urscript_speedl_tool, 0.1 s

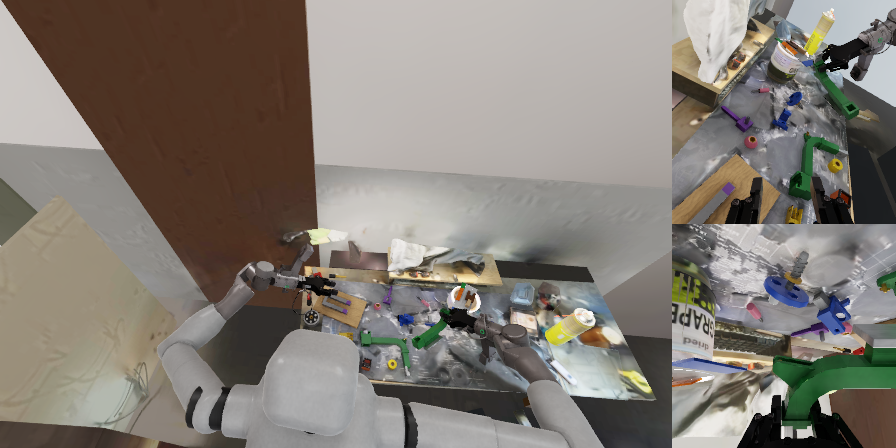R 426 1031 466, -46 62 63, -84 -7 -54, 25. L 10 976 532, 93 37 1, 17 -41 -89, 44. Camera 1193, 2 76 65, 100 -2 0

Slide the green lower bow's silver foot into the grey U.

speedl(in_tool([-0.030, 0.019, 0.038, 0.01, -0.02, -0.01]), a=5) # right
rq_move(212) # right
speedl(in_tool([0.006, -0.036, -0.021, -0.05, 0.01, -0.11]), a=5) # left
rq_move(97) # left
